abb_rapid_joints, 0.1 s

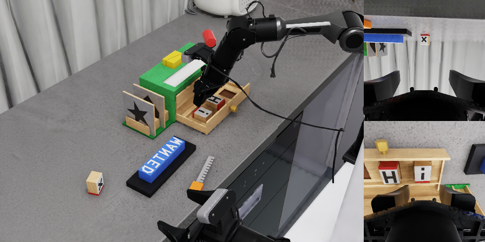R joints 36 110 -97 -5 61 32, 390 -53 86, 34 10 -94, -8 99 8, 53. L joints 0 0 1 8 12 -9, 184 303 105, 99 2 -14, -2 100 -3, 89. Camera -188 752 806, 49 -60 -63, -78 -63 0
T_ROB_R: MoveAbsJ [35.9,110.2,-97.0,-5.3,61.2,32.2], vmax, fine, tool0;
T_ROB_R: g_MoveTo 53.2;
T_ROB_L: MoveAbsJ [-0.2,-0.3,1.5,7.5,11.7,-9.2], vmax, fine, tool0;
T_ROB_L: g_MoveTo 88.6;

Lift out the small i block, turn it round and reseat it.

T_ROB_R: MoveAbsJ [37.3,112.2,-99.9,-6.5,66.6,34.8], vmax, fine, tool0;
T_ROB_R: g_MoveTo 53.4;
